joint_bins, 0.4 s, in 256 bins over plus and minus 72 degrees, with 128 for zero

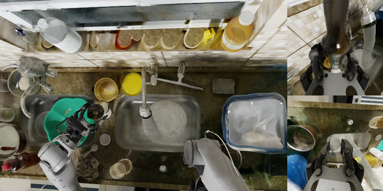R joints 73 -58 -68 -114 -108 -26 -66, 286 -201 187, -28 14 -95, -3 99 16, 34. L joints 70 -81 -99 -124 52 -39 -58, 484 151 273, 76 -64 -15, -65 -73 -21, 70. Camera 450 -194 1290, 9 16 -98, 3 -99 -16

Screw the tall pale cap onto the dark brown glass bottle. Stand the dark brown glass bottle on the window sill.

135 132 126 130 139 121 130 0 133 135 136 124 127 125 136 63
